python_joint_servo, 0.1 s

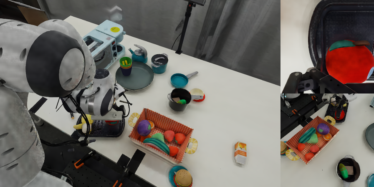R joints 8 17 4 -151 -7 169 -8, 409 93 47, -1 -1 -100, -45 89 0, 88. Camera 72 -255 871, 53 28 -80, 47 -89 0
arm.servo_j([0.134, 0.303, 0.063, -2.628, -0.129, 2.954, -0.144])
arm.gripper.move(0.088)

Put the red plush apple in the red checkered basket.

arm.servo_j([0.135, 0.318, 0.062, -2.622, -0.133, 2.969, -0.135])
